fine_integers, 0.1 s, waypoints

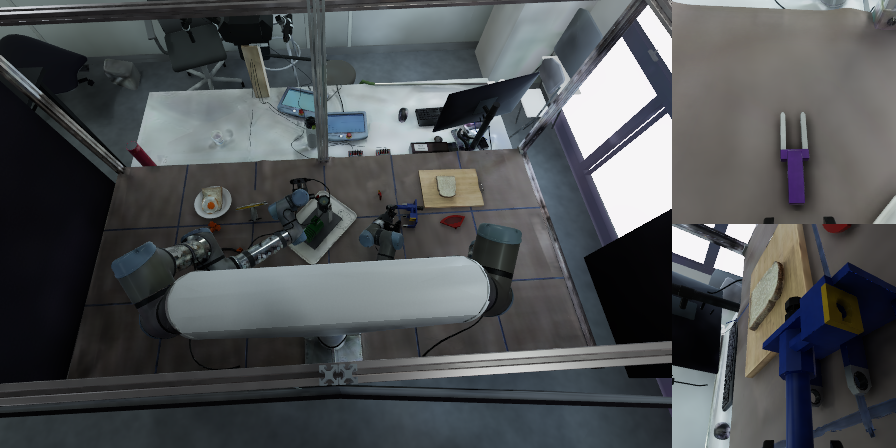R 594 -364 76, 68 -59 -44, -50 6 -86, 41. L 717 121 49, 49 5 -87, 9 -100 0, 35. Camera -192 -6 1651, 42 -3 -91, -7 -100 0
59444,-36439,7562,-13139,20502,-14606,4061,71657,12077,4937,-30119,-1402,-7971,3468

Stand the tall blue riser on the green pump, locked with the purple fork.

59415,-36420,7542,-13132,20482,-14639,4116,72377,12035,5158,-30072,-1590,-8061,3407
